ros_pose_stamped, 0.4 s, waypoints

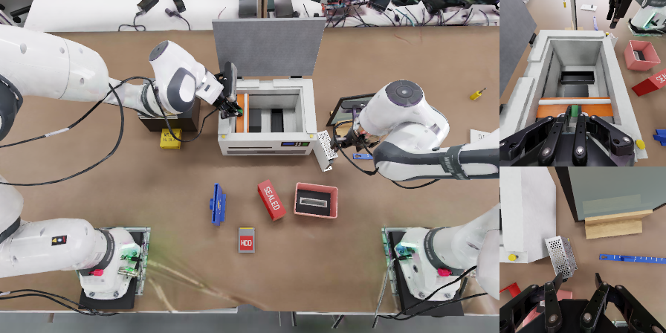R 317 -278 133, 5 0 -100, 2 -100 0, 69. L 470 93 132, 0 -53 -85, -100 1 0, 14. Camera -14 35 938, 32 2 -95, 0 -100 -2
right_pose: {position: {x: 0.3170, y: -0.2779, z: 0.1325}, orientation: {x: -1.000, y: -0.010, z: -0.024, w: 0.002}}
right_gripper: {position: 0.0692}
left_pose: {position: {x: 0.4696, y: 0.0934, z: 0.1317}, orientation: {x: 0.675, y: -0.684, z: 0.197, w: 0.196}}
left_gripper: {position: 0.0143}

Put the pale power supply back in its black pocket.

right_pose: {position: {x: 0.3204, y: -0.2486, z: 0.1329}, orientation: {x: -0.992, y: -0.077, z: -0.102, w: 0.020}}
right_gripper: {position: 0.0683}
left_pose: {position: {x: 0.4695, y: 0.0932, z: 0.1317}, orientation: {x: 0.675, y: -0.684, z: 0.197, w: 0.196}}
left_gripper: {position: 0.0000}
